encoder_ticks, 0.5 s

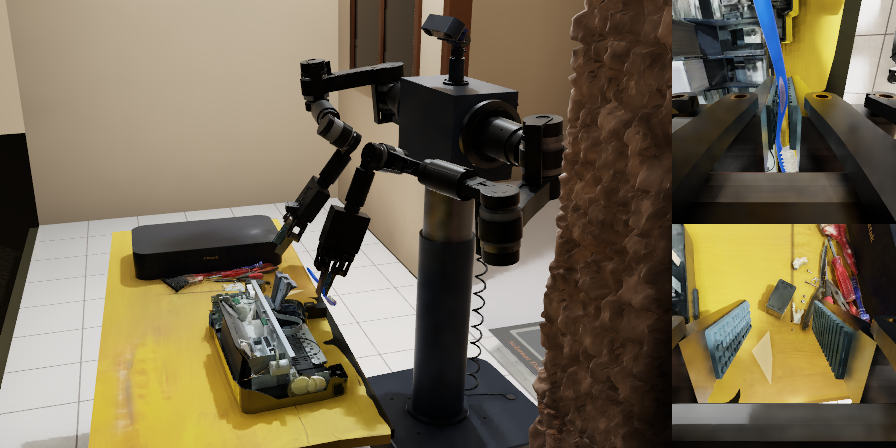R joints -7 88 -83 50 96 87, 459 -101 143, 53 -21 -82, -18 -97 13, 46. L joints 6 54 -114 -65 83 16, 429 169 123, 34 -3 -94, -94 8 -34, 6. Camera 950 1675 873, -32 -88 -34, -94 35 0
1973,3046,1106,2613,3138,3042,46,2113,2658,756,1304,2990,2229,6

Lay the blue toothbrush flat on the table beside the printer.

1940,3098,1157,2562,3163,3130,49,2128,2617,749,1296,2982,2255,2
